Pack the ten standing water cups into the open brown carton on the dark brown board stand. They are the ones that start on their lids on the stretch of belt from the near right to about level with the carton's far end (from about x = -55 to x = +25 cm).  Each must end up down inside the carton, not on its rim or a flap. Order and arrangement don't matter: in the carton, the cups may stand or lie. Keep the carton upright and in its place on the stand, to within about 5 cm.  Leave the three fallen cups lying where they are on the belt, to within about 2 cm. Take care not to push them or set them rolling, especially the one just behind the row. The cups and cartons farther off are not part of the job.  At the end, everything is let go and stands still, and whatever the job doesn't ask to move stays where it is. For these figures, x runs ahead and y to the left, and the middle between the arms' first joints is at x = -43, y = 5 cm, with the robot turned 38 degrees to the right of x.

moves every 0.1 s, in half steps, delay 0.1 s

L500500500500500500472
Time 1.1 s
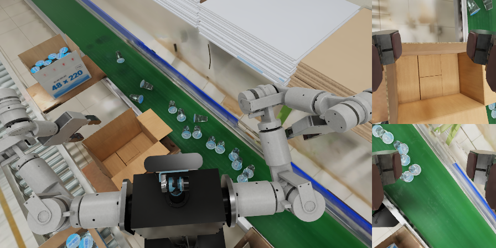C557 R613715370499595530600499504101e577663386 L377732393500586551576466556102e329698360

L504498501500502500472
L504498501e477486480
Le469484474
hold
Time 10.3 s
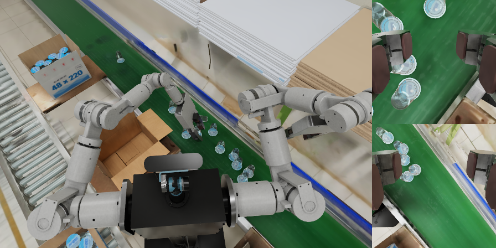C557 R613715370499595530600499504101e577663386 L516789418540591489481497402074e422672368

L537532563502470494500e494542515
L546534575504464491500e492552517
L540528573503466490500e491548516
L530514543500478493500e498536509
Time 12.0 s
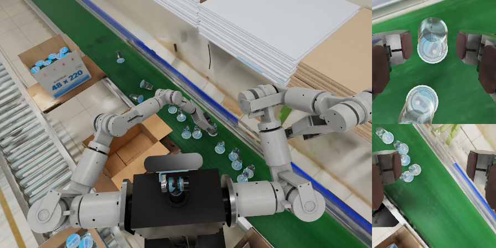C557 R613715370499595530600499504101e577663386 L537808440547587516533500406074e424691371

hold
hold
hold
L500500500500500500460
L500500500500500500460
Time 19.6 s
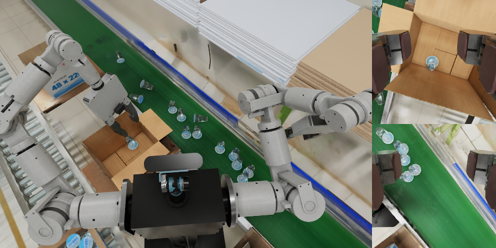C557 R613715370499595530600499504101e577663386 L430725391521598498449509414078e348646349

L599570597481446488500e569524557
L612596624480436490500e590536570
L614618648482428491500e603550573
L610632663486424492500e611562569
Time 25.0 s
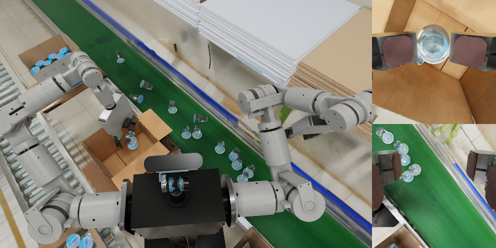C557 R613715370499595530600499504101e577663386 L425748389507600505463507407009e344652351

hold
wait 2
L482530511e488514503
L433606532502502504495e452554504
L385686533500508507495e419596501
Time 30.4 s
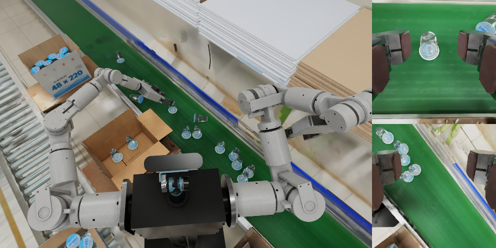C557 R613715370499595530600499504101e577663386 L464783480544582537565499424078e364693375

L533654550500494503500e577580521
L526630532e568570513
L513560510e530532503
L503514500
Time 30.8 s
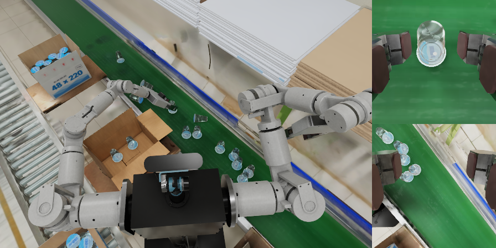C557 R613715370499595530600499504101e577663386 L470807486543582537566500425078e375704378

hold
hold
hold
hold
L500500500500500500460
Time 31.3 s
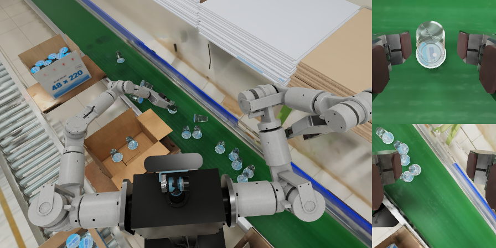C557 R613715370499595530600499504101e577663386 L470808487543582538566500425078e376705378

L500498500500500500460
L501498498500500500467
L500500500500500500475
L499498502500500500486
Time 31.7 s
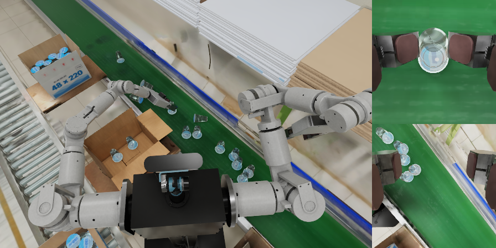C557 R613715370499595530600499504101e577663386 L470808487543582538566500425016e376705378

L501500498500500500495
L500500500500500500495
L500500500500500500495
L489466494501504498495e480480497
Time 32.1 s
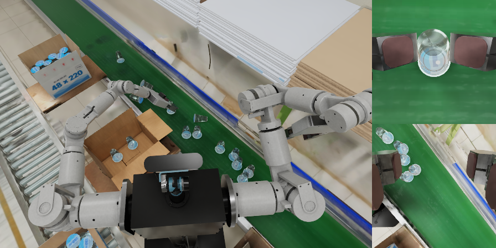C557 R613715370499595530600499504101e577663386 L470808487543582538566500425008e375703378

L463378472501516496495e434436488
L443280437503530492495e390394470
L437222407510540487495e371376445
L443232392512540487495e382390434
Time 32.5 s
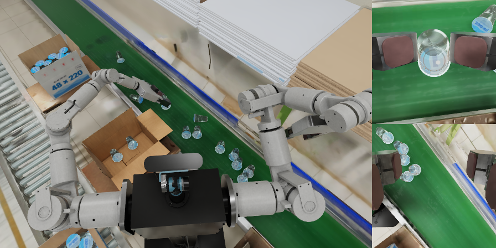C557 R613715370499595530600499504101e577663386 L462776476552580531553498415008e361691374

L465318416512526491495e424430448
L484424468508510496495e466474475
L495484496
hold
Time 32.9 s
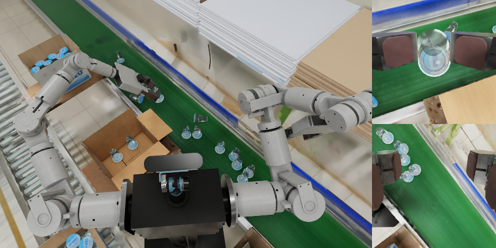C557 R613715370499595530600499504101e577663386 L455745462561575526538501408008e345677365

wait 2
L502502474500508503495e498496499
L503506400502532511495e486488489
L494508315506560522495e472480477
L468508256510580527495e461476466
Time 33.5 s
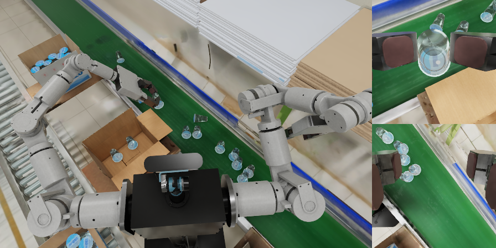C557 R613715370499595530600499504101e577663386 L456747446560579516520504402008e343676363

L432508234513592530495e454474458
L397510247514594531495e455474456
L378510286514584531495e460480460
L387508345511566526495e468486466
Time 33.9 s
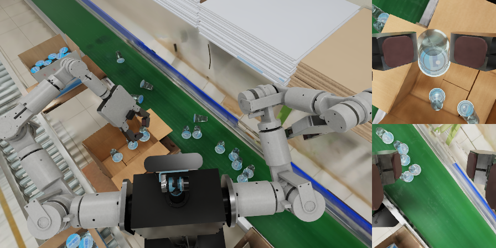C557 R613715370499595530600499504101e577663386 L439749391540591487452509413008e335671356

L423504409506542515495e481490478
L472502471504514505495e492496491
L495500496
hold
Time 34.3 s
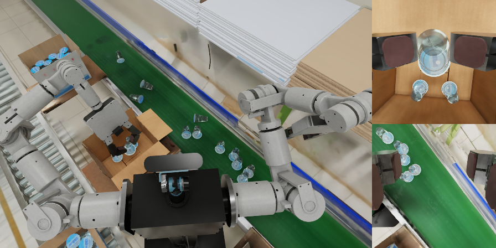C557 R613715370499595530600499504101e577663386 L426750374527595482430507429008e331670352

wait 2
L489554532e497522508
L453684590504504505495e489574522
L409786601503508512495e482612527
L412744551499508512495e485594516
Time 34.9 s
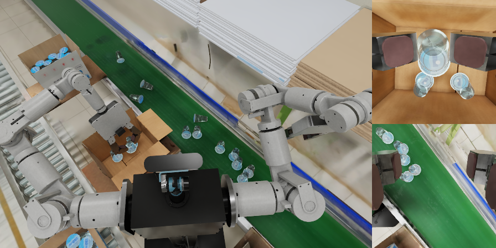C557 R613715370499595530600499504101e577663386 L419775388525596485428508431008e329677354

L455612506498504506495e492544504
L491520496
hold
hold
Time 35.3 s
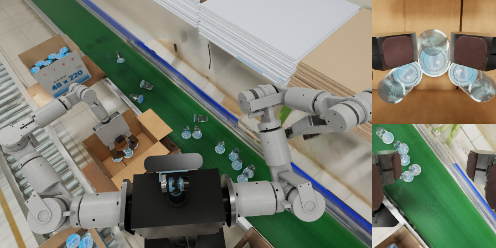C557 R613715370499595530600499504101e577663386 L410798391520597484425505434008e328688355

hold
L500500500500500500540
L500500500500500500540
L500498500500500500540
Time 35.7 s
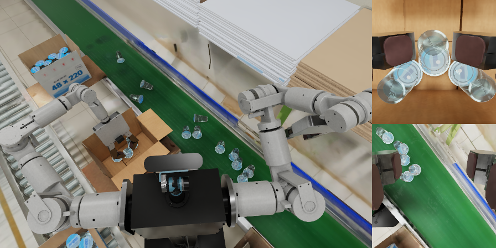C557 R613715370499595530600499504101e577663386 L410798391520597484425505434032e328688355

L500498500500500500532
L500500500500500500522
L500500500500500500505
hold
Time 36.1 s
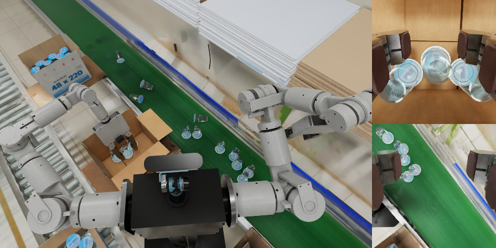C557 R613715370499595530600499504101e577663386 L410798392520597484425505434078e328687355

hold
hold
hold
hold
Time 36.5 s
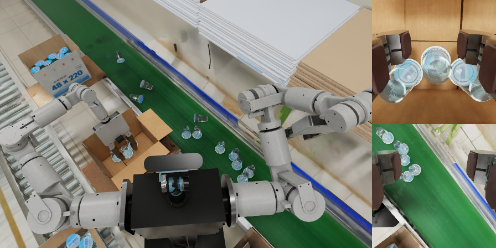C557 R613715370499595530600499504101e577663386 L410798392520597484425505434077e328687355

hold
hold
L525468506500498497500e514486508
L588386513500494493500e545450524
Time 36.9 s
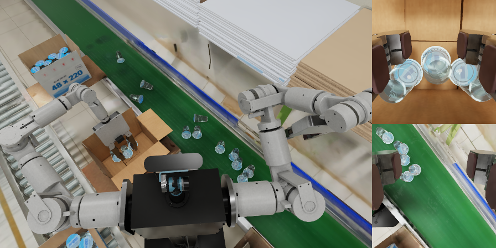C557 R613715370499595530600499504101e577663386 L411797391521596484426505433077e329685356

L649304502500494490500e579408535
L673268473498496489500e598388529
L654290448500500490500e595394514
L597366448e563430503
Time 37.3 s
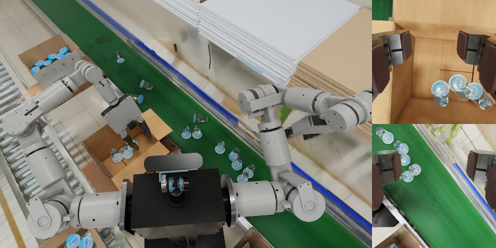C557 R613715370499595530600499504101e577663386 L441757388529594484430509429077e343670361

L537448478e529472502
L508492496
hold
hold
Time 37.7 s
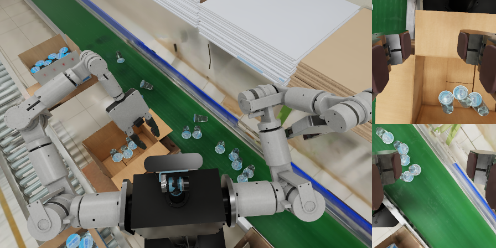C557 R613715370499595530600499504101e577663386 L450745383530594484429510430078e351662362

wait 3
L524508511497498498500e514506511
L592530531492488491500e549526534
L672562554488476483500e590552560
L733592563481470478500e625580569
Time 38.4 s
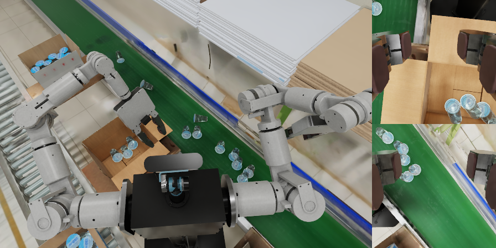C557 R613715370499595530600499504101e577663386 L464749389536592483435512425078e358667366

L772612557476464475500e656606565
L792620545476460475500e668622546
L780614523475462476500e667626521
L752598502478466479500e651616499
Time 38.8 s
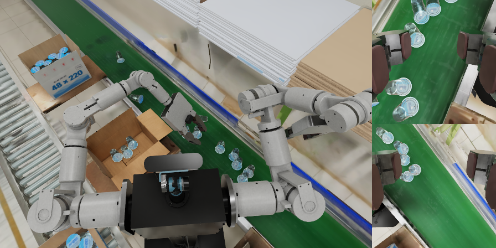C557 R613715370499595530600499504101e577663386 L522771402558580483462508408078e388688377

L690572490483472482500e611590486
L616540485490484490500e568554486
L541516486495496496500e528520493
L509502494
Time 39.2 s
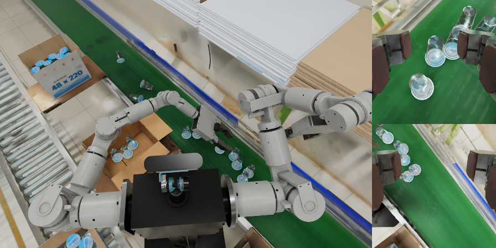C557 R613715370499595530600499504101e577663386 L557784400568571485478501402078e410704376

hold
hold
hold
L510548500500498500500e511524496
L527636498498496499500e529572484
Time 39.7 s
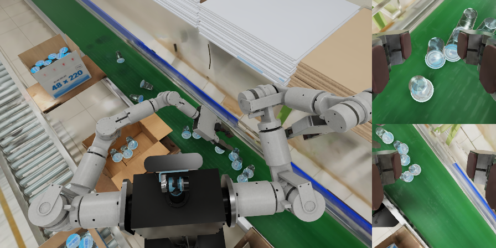C557 R613715370499595530600499504101e577663386 L558786401569571486479501402078e411706376

L526654489497496500500e534582481
L510580487e517542488
L503516492
hold
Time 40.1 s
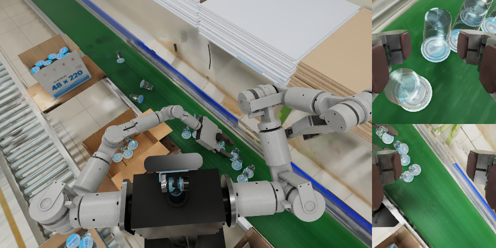C557 R613715370499595530600499504101e577663386 L562807399569571487481500402078e415717373

hold
hold
hold
L511502496e511504496
L532504494e536506485
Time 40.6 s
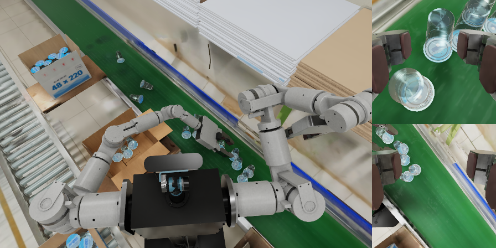C557 R613715370499595530600499504101e577663386 L562807400569571487482500402078e416717373

L537504490e543506482
L518502496e522504491
L505500496
hold
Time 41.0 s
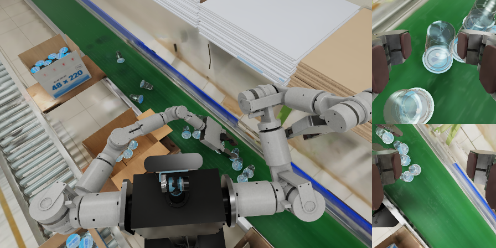C557 R613715370499595530600499504101e577663386 L567807399569571487481500402078e422718371

hold
hold
L499500502500500500460
L499500502500500500460
L500498500500500500468
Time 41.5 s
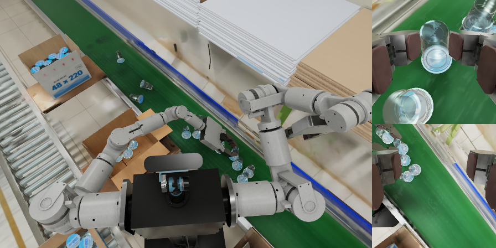C557 R613715370499595530600499504101e577663386 L567807399569571487481500402035e422718371

L500498500500500500473
L500500500500500500485
L500500500500500500493
L500500500500500500495
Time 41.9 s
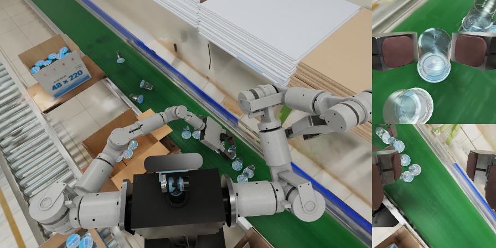C557 R613715370499595530600499504101e577663386 L567807398569571487481500402009e421718371

L500500500500500500495
L483474492496502499495e483488510
L441400475487508498495e440450530
L389308451481516498495e392406544
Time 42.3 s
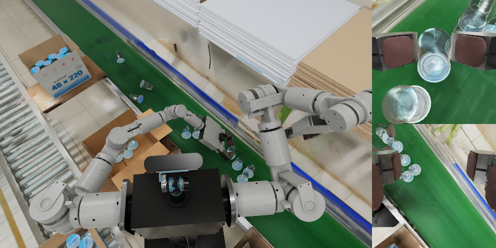C557 R613715370499595530600499504101e577663386 L564802396569570483479497402009e417714372

L345236431487524498495e358372539
L322220411497528498495e347364517
L331266408504526501495e367382497
L387358437509516502495e418426489
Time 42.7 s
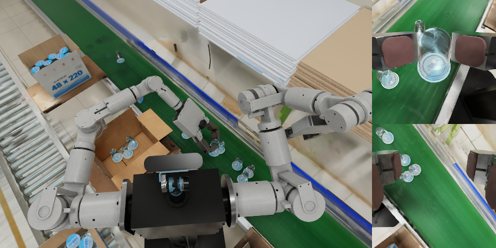C557 R613715370499595530600499504101e577663386 L531751379565568465462489408010e391692378

L457444480506506499495e466470495
L492490497
hold
hold
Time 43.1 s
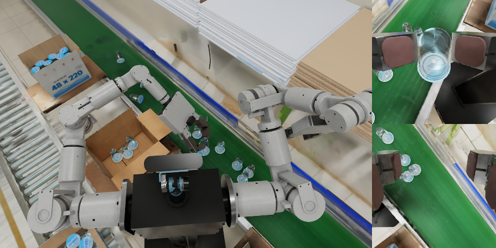C557 R613715370499595530600499504101e577663386 L520739373562569464458491410010e381684377

hold
L477500500502502501495e487498498
L419502501508510503495e451504496
L344506501515520504495e406512489
L284512500519526504495e370520477
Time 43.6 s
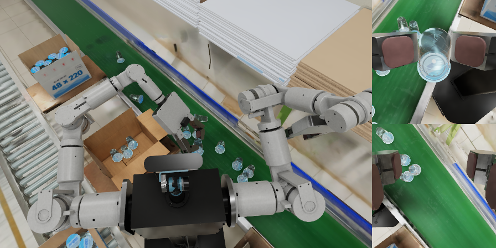C557 R613715370499595530600499504101e577663386 L508740373559572463452494413010e374684376

L240522502522528507495e347528460
L225528493523526510495e345532443
L228536488523522512495e353534429
L257536480522518514495e375532426
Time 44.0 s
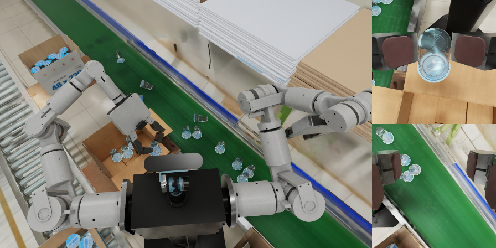C557 R613715370499595530600499504101e577663386 L452745371545582464434504425010e345690367

L310528480515512514495e408524436
L385518483508506509495e448514459
L458506496e480506483
L493500500
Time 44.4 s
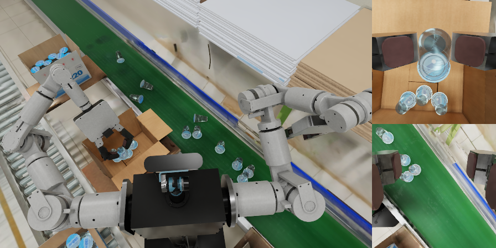C557 R613715370499595530600499504101e577663386 L417750367536588470428505431010e327695356

hold
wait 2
L496556519e494524495
L477688550503498502495e475578476
L449784544504500508495e461610456
